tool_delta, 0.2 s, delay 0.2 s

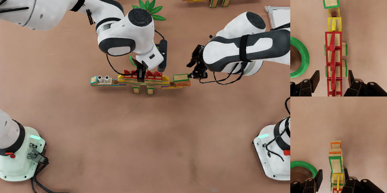R 167 883 496, -40 92 3, -1 3 -100, 46. L -29 909 498, -1 100 0, -7 0 -100, 59. Camera 1048, -2 92 40, 100 2 0

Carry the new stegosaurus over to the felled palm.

R500500500500500500499 L505501523500502499499
